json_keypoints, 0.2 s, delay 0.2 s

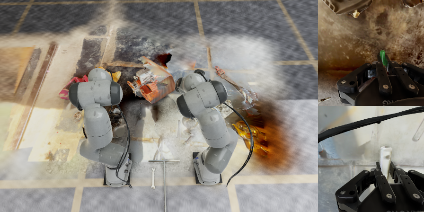R 490 -253 23, -1 0 -100, -94 34 1, 24. L 490 380 23, -1 1 -100, 100 -9 -1, 11. Camera -193 16 1232, 46 0 -89, -2 -100 -1
{"right": {"points": [491.5, -252.9, 142.5, 510.7, -260.9, 22.4, 469.7, -245.9, 22.7]}, "left": {"points": [491.2, 379.6, 143.3, 505.8, 378.8, 23.2, 474.9, 381.7, 23.4]}}

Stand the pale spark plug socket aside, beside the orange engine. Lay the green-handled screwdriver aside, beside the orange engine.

{"right": {"points": [491.9, -252.6, 137.3, 500.8, -256.1, 17.2, 481.7, -249.2, 17.3]}, "left": {"points": [493.5, 380.4, 134.4, 503.0, 380.1, 14.3, 483.1, 382.0, 14.4]}}
